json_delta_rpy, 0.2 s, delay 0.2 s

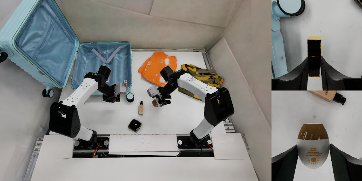R 234 -107 90, -20 52 -83, 94 35 0, 61. L 240 182 109, 2 -48 -88, -100 -5 0, 22. Camera -195 40 927, 52 0 -85, -1 -100 -1

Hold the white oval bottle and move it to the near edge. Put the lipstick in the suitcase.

{"right": {"position": {"x": 1.4, "y": 0.2, "z": -0.1}, "grip": 0.50}, "left": {"grip": 0.09}}
